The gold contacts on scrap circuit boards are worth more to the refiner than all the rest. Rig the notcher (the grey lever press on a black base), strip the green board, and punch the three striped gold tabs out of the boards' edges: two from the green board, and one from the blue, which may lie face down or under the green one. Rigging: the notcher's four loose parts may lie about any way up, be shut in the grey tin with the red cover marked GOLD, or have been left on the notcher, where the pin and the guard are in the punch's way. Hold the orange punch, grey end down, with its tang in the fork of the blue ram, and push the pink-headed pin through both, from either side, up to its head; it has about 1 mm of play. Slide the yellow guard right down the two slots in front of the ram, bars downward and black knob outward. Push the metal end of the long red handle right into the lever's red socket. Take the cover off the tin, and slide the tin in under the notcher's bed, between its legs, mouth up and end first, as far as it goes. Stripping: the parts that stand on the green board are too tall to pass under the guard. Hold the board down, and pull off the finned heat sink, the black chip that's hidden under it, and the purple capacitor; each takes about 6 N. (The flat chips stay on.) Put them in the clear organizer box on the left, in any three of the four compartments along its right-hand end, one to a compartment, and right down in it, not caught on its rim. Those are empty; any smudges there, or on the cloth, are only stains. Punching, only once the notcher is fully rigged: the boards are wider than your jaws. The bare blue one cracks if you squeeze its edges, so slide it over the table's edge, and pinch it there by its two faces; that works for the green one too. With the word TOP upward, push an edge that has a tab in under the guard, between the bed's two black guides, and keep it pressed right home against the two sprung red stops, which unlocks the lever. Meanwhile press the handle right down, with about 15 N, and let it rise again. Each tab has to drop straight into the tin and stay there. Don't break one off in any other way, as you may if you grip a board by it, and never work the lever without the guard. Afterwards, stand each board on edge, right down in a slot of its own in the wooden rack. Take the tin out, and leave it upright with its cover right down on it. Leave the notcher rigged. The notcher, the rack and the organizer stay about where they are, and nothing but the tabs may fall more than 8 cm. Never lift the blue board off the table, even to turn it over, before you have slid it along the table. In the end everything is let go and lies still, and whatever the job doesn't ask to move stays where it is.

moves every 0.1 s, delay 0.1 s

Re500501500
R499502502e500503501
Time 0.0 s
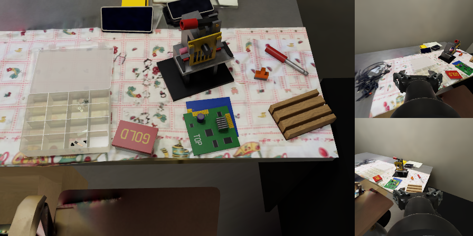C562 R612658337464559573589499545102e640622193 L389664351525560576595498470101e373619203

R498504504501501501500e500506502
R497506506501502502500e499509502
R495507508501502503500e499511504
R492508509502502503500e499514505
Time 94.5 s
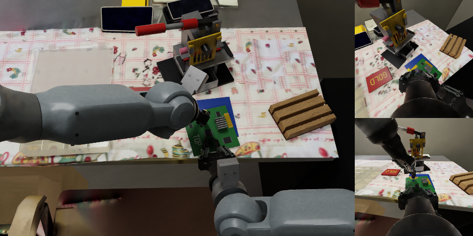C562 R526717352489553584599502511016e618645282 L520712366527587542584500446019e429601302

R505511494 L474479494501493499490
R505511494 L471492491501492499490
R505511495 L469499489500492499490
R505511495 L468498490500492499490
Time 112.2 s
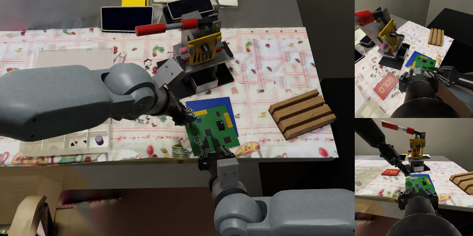C562 R526717352489553584599502511016e618645282 L512704362541587529559499419034e419592296

R505511494 L479499494499491501490
R505511495 L470500496499486500490
R505511495 L478499496500490499490
R505511494 L479498495500490500490e491492491
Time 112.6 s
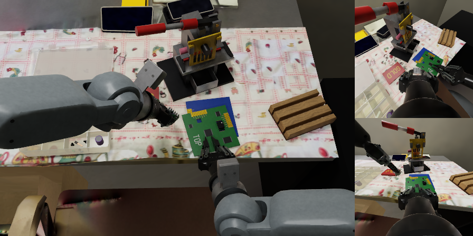C562 R526717352489553584599502511016e618645282 L500704362534587536574499432034e414587292

R505511494 L471498496500486500490e489490489
R505511495 L477499497500490500490
R505511495 L478500495499490500490
R505511494 L471498496500486499490
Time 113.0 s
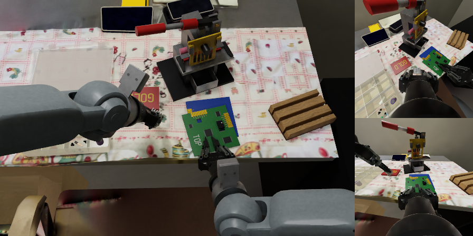C562 R526717352489553584599502511016e618645282 L489704361527587542585500447034e409585288

R505511494 L479498497500490499490
R505511495 L479499495499490500490
R505511495 L472497497500486500490
R505511494 L479497498500490500490
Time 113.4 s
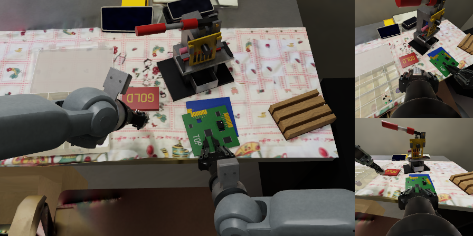C562 R526717352489553584599502511016e618645282 L478704361519587546593499464034e404586284

R505511494 L479499496499490500490
R505511495 L471498497500486499490
R505511495 L479498498500490499490
R505511494 L482499497500491500490
